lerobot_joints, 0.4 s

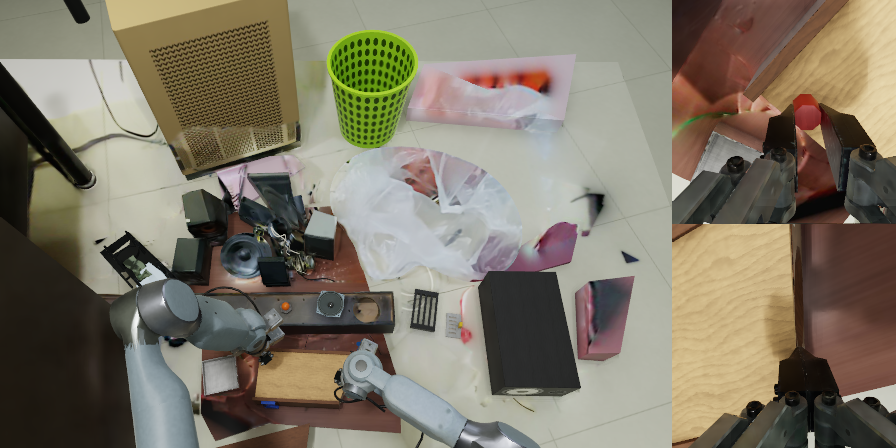R joints -38 65 -34 94 120 -11 75, 332 -16 89, 5 13 -99, -37 -92 -14, 0. L joints -33 -70 133 -88 -115 20 -2, 403 225 109, 0 0 -100, -73 -69 0, 16. Camera 74 -16 1528, 48 3 -88, 2 -100 -2
{"right_j1.pos": -38.4, "right_j2.pos": 65.5, "right_j3.pos": -34.0, "right_j4.pos": 93.6, "right_j5.pos": 119.8, "right_j6.pos": -10.6, "right_j7.pos": 75.0, "right_grip.pos": 0, "left_j1.pos": -32.6, "left_j2.pos": -70.1, "left_j3.pos": 132.9, "left_j4.pos": -88.3, "left_j5.pos": -114.8, "left_j6.pos": 19.6, "left_j7.pos": -2.2, "left_grip.pos": 15}

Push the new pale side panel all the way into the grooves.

{"right_j1.pos": -38.4, "right_j2.pos": 65.5, "right_j3.pos": -34.0, "right_j4.pos": 93.6, "right_j5.pos": 119.8, "right_j6.pos": -10.6, "right_j7.pos": 75.0, "right_grip.pos": 0, "left_j1.pos": -31.8, "left_j2.pos": -70.3, "left_j3.pos": 132.9, "left_j4.pos": -87.4, "left_j5.pos": -114.8, "left_j6.pos": 19.5, "left_j7.pos": -2.0, "left_grip.pos": 4}
